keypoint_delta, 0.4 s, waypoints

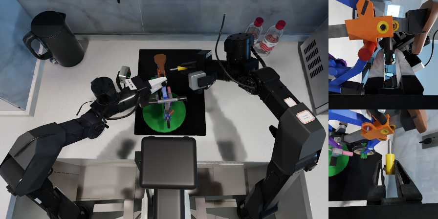R 60 608 347, -82 46 34, -13 -74 66, 12. L -13 609 298, 89 6 46, 0 -99 12, 12. Camera 929, -1 95 32, 100 1 0

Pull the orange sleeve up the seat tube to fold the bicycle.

R500500500499492508502510492 L497477502497502502499478506
